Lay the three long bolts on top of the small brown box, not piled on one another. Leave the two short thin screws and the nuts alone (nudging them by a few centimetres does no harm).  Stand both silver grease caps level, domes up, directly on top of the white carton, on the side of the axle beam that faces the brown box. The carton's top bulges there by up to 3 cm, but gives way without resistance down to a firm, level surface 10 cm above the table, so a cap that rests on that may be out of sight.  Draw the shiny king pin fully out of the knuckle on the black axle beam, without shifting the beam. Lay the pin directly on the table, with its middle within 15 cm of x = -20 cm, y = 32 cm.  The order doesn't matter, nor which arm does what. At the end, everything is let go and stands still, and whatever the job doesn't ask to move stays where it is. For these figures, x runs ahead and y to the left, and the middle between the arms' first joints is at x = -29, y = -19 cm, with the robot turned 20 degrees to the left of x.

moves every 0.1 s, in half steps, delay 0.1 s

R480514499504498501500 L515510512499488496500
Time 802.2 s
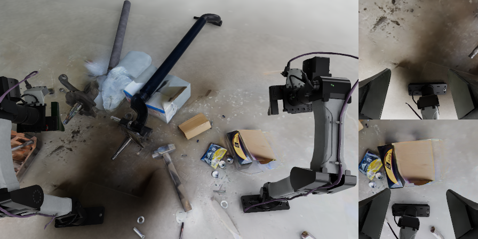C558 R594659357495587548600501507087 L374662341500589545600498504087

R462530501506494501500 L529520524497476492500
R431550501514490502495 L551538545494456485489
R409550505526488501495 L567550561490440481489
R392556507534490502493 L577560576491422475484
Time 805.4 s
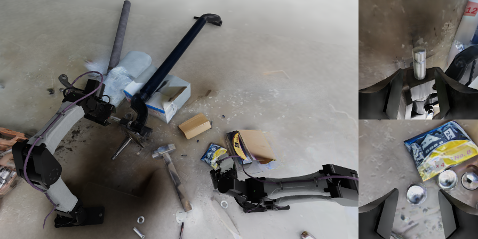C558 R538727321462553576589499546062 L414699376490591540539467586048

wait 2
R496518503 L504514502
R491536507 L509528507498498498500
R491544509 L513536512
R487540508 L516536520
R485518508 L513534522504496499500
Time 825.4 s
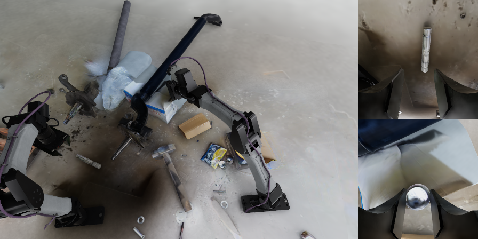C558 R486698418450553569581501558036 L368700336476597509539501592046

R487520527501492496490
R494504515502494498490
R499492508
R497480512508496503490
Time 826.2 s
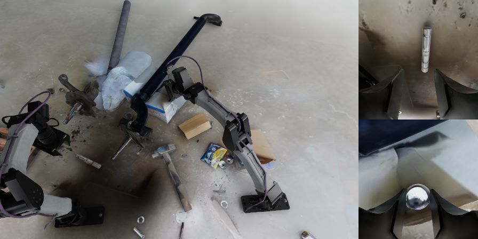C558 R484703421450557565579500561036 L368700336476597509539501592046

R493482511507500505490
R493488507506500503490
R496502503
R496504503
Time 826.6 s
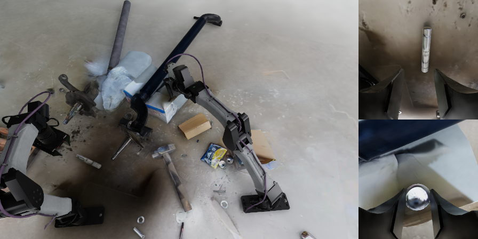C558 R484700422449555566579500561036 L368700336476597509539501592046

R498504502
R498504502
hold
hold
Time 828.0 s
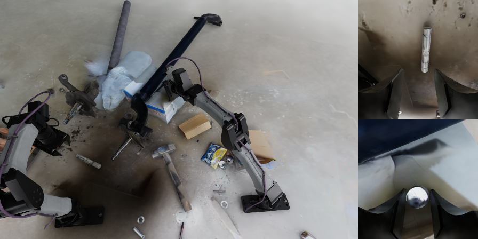C558 R482706425448553567579500561036 L368700336476597509539501592046

R502516500
R502516498
R502516496496500498518
R502516496496500498518
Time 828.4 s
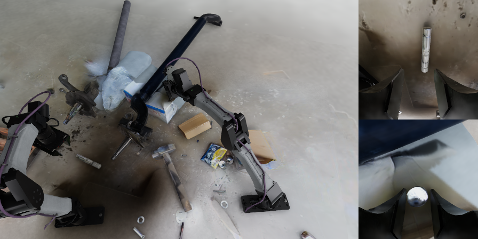C558 R481707425448553567579500561037 L368700336476597509539501592046

R502516498496500498515
R502516496
R502514496
R502508496
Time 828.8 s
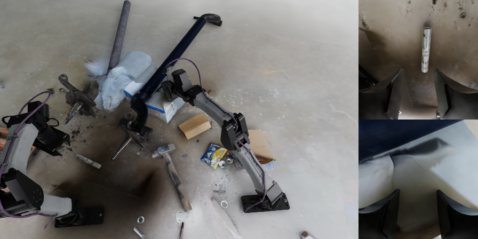C558 R482708425448554567579500561053 L368700336476597509539501592046

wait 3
R507474491
R512452485
R529422459498498498500
R546392435494496497500
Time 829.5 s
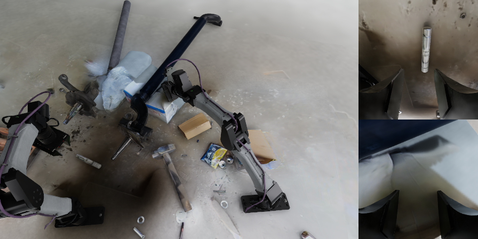C558 R482709425449554566579500561053 L368700336476597509539501592046

R572394394487492490500
R581398371487486490500
R589426354483480488500
R589450352482478486500
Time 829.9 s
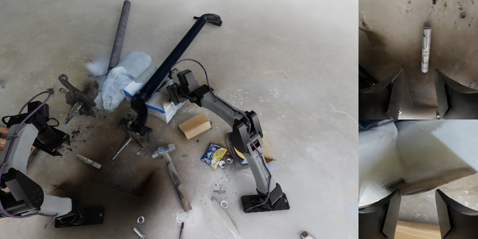C558 R493702410452564560577499563053 L368700336476597509539501592046

R587476352480476483500
R590494350478476481500
R590502346478474479500
R590500346478474479500
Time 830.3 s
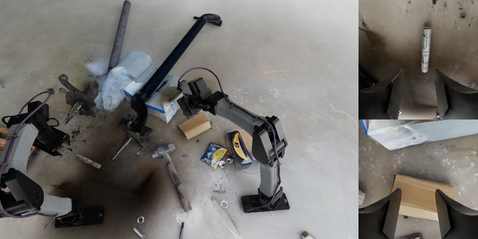C558 R507704388454575548571499570053 L368700336476597509539501592046

R590498346478474479500
R592500346478476479500
R591508342479474477500
R591518338477474475500
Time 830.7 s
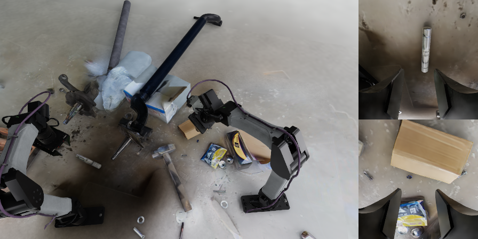C558 R522708367460584535564499576053 L368700336476597509539501592046

R587526342477474475500
R588534348477476475500
R581540367481478477500
R575546385484482480500
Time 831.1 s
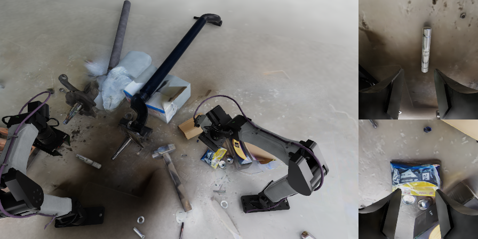C558 R535715346468592522556499583053 L368700336476597509539501592046

R559548415488486484500
R546550439491490489500
R526538467499492494500
R512528487504494501500
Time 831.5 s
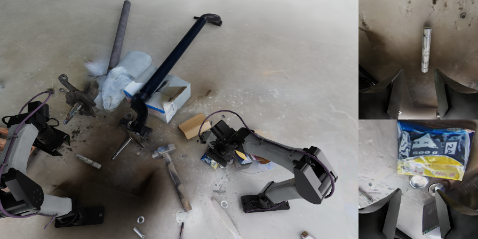C558 R544725332476596512551502586053 L368700336476597509539501592046

R500508500508496503500
R496496503507496505500
R498490504506498503500
R500490498
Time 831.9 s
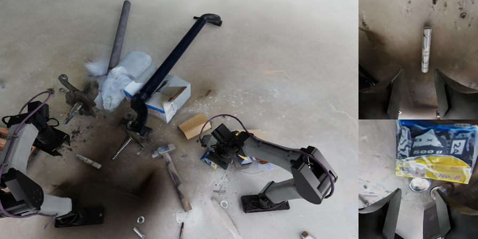C558 R545729332475596513550501587053 L368700336476597509539501592046

R502490496
R505490495
R505490495
R503492492
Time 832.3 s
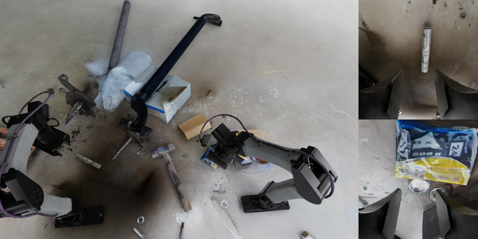C558 R544729332474596514550501587053 L368700336476597509539501592046

R505494493
R505498493
R507502493
R505502495
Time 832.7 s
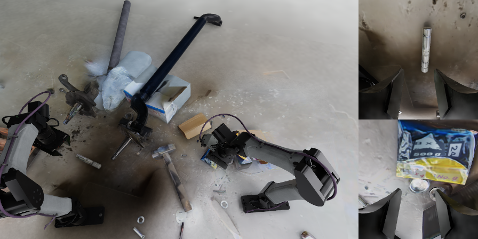C558 R544727332473595515549500587053 L368700336476597509539501592046

R505502495
R504500497
R504500499
hold
hold
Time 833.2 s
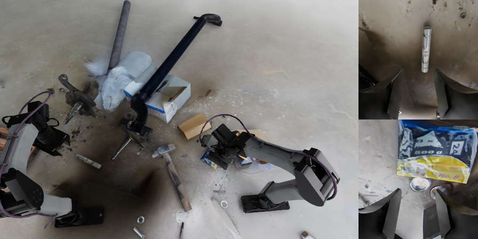C558 R544728332474595514549501587053 L368700336476597509539501592046

hold
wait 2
R504512501500500500495
R510526501500500500495
R510536501
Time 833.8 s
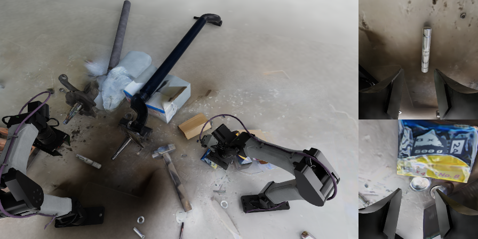C558 R545728331475596513549501587050 L368700336476597509539501592046

R505540505
R494532515505500507500
R490530519505500507500
R487522521505502507500
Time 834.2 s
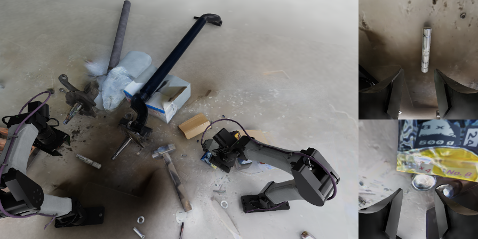C558 R548733328476596511548501588049 L368700336476597509539501592046

R488516519503502504500
R490512519503502504500
R490510517
R492510515
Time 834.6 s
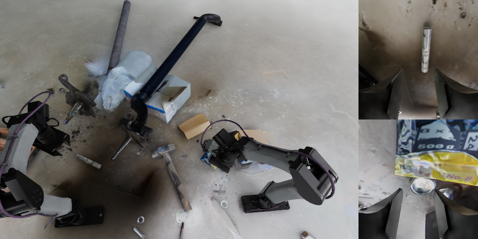C558 R547734329476596512547501588049 L368700336476597509539501592046

R492510515
R492508513
R495504509
R498502504
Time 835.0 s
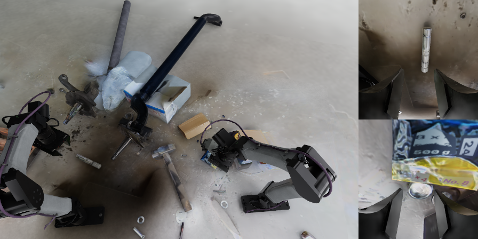C558 R546735331475596513548501588049 L368700336476597509539501592046

hold
hold
hold
hold
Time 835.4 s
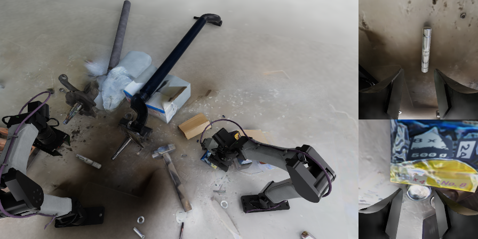C558 R546735331474596514548500588049 L368700336476597509539501592046

R500500498500500500474
R500500498500500500474
R500500498500500500484
R500500498500500500489
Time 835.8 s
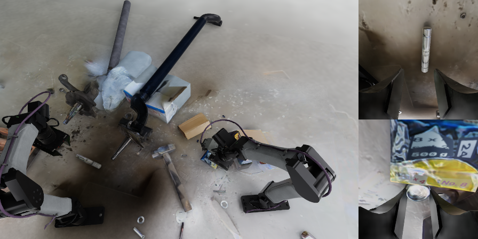C558 R546735331475596514548500588034 L368700336476597509539501592046

R500500500500500500489
R500500498500500500489
R501496490
R502492482
R506486472
R507478465
R504450468
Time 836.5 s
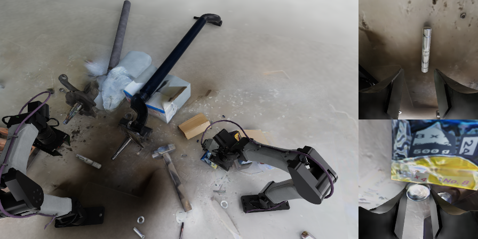C558 R547735330474595514548500588034 L368700336476597509539501592046

R504424472
R488392498498506502490
R465366524501508506490
R434374558504512513490
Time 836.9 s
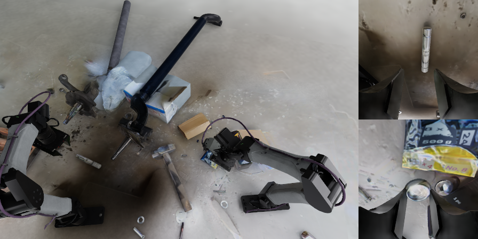C558 R545725329472595516548500588034 L368700336476597509539501592046

R418396578506514515490
R406432593502518514490
R398448602504518517490
R389452611507520521490
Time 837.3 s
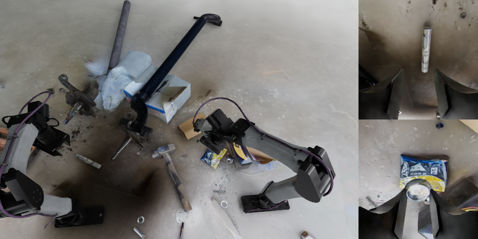C558 R530709344464591523552498586034 L368700336476597509539501592046

R380448622515520528490
R372444635520522531490
R367442642522522533490
R365440646524522533490
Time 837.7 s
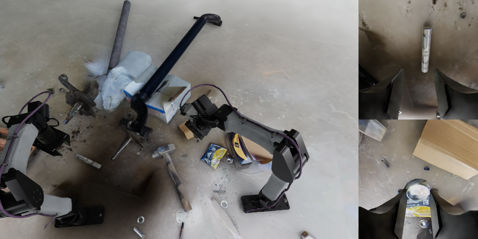C558 R513705361458586530558500582034 L368700336476597509539501592046

R366442648524522533490
R371448645526522532490
R373452643526522532490
R387462627523520527490
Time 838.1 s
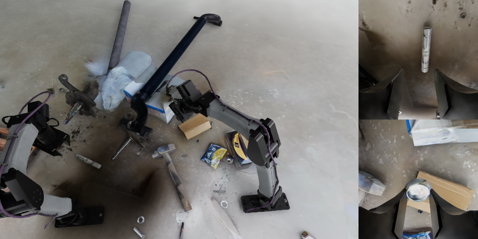C558 R493700383450576541564500577034 L368700336476597509539501592046

R397470614521520525490
R423488585516516518490
R446504562510514513490
R472508533503510506490
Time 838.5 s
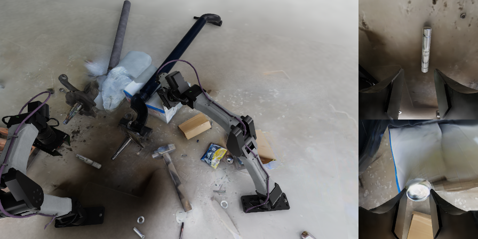C558 R478698401446566552569499572034 L368700336476597509539501592046

R484500516501508506490
R491492507501506504490
R494488503501506504490
R494488503501506504490
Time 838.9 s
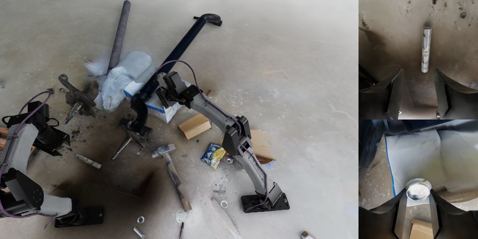C558 R476701403446565553570499571034 L368700336476597509539501592046

R494488503501506504490
R494488503501504504490
R492490501
R492496499
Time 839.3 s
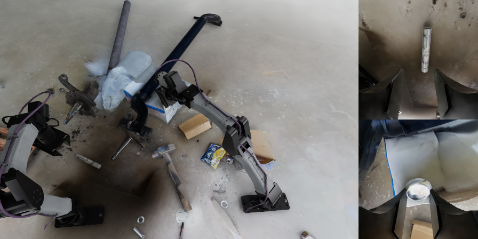C558 R476699404447564555572500570034 L368700336476597509539501592046

R494502497
R496508498
R497510496
R497508496
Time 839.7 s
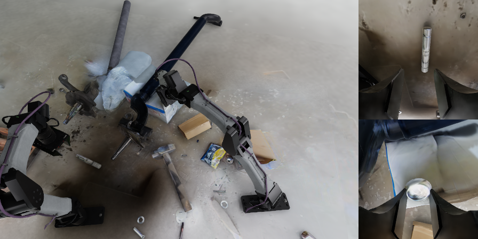C558 R476698405446563556572500569034 L368700336476597509539501592046

R499504496
hold
hold
hold
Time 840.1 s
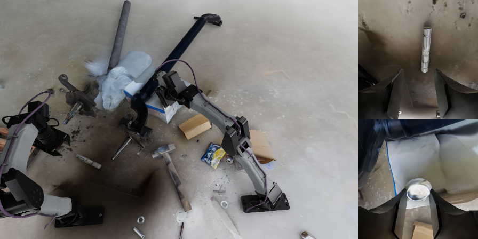C558 R475699404446564555572500569034 L368700336476597509539501592046

R497514506
R493528509
R490538513
R486542516
R486532518
R483520520505500505490
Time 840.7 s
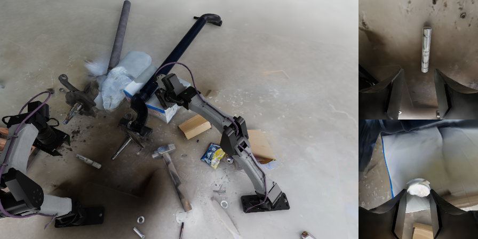C558 R475706404448567553572500569034 L368700336476597509539501592046

R483500520509500507490
R486492518509500507490
R486492516509500507514
R488492515507500507500
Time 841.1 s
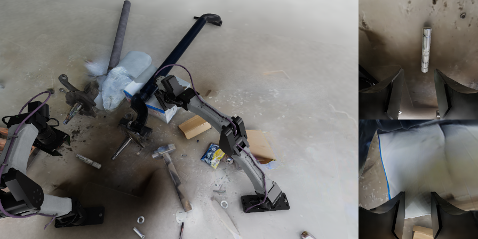C558 R475708405448567553572500569035 L368700336476597509539501592046

R488492515507500505500
R490494513507500505490
R491494511505500505490
R493492509506500503493
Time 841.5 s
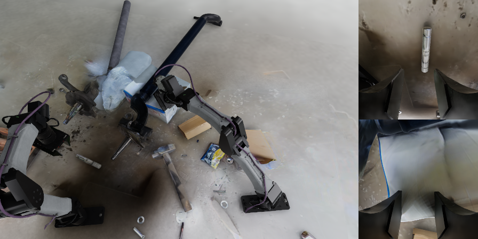C558 R474708406447565554572500569041 L368700336476597509539501592046

R497498506
hold
hold
R500498500500498500517
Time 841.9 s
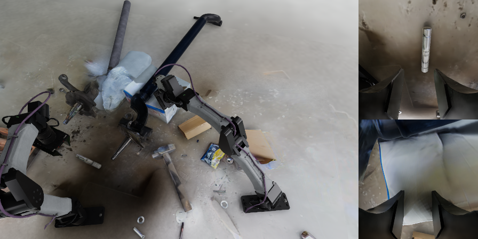C558 R473707407447564556572500569037 L368700336476597509539501592046

R500498498500498500517
R500498498500498500511
hold
hold
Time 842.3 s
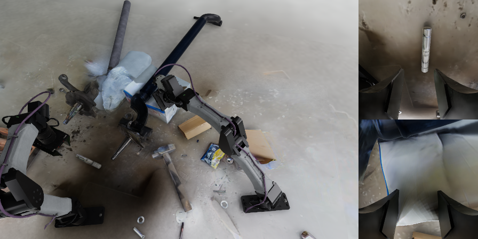C558 R473707407447564556572500569054 L368700336476597509539501592046

hold
R509476491
R516452482
R529416459
R540378437
R536366388498498500500
R523370352500496502500
R507418321496496498500
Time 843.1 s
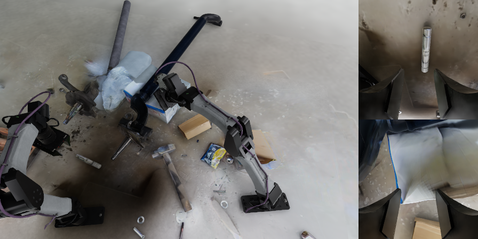C558 R477698398447565554571499570054 L368700336476597509539501592046

R491462317494498497500
R485498333494502499494
R487514345496506499494
R488512355498510502493
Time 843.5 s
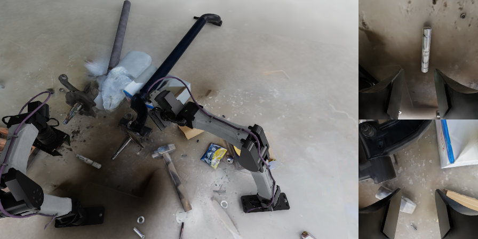C558 R473696367446570547565498576050 L368700336476597509539501592046

R484500359499510506500
R480494358501510508500
R482496359499512508500
R482500359499512506500
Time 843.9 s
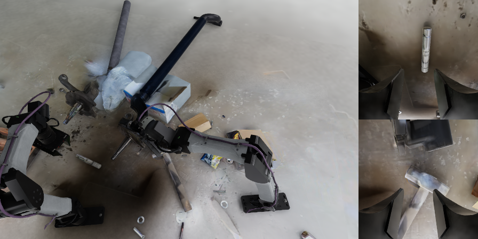C558 R468703341448573544562497579046 L368700336476597509539501592046

R483506361497512506500
R487510361498512504494
R489520362496514501494
R491534362496514498494
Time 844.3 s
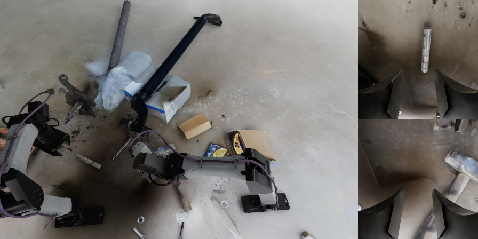C558 R461705314445572541559499581042 L368700336476597509539501592046

R493550364495514491500
R493558366496512487500
R495554368498512488500
R498552373498512488495
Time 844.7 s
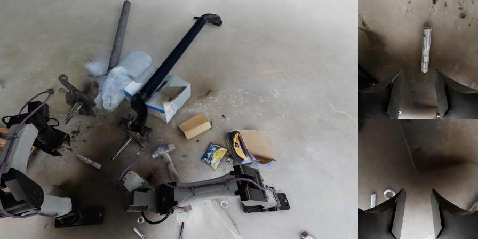C558 R455712288444573538557502582038 L368700336476597509539501592046

R499552377500512486495
R505556398500514486500
R512558419502514484500
R522558456504514484500
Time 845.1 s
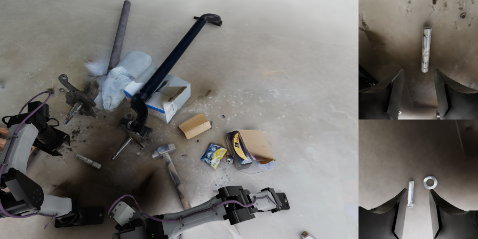C558 R449720264444575534556504583034 L368700336476597509539501592046

R524554483506514485500
R527536507506514487500
R526520517507512489500
R524506519507510491500
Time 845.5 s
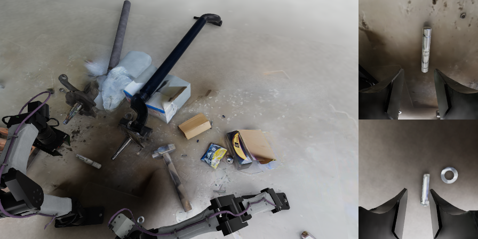C558 R449728257447577535557503582034 L368700336476597509539501592046

R524504519507508491500
R524504517507508491500
R524504517507508491500
R522502517507506491500
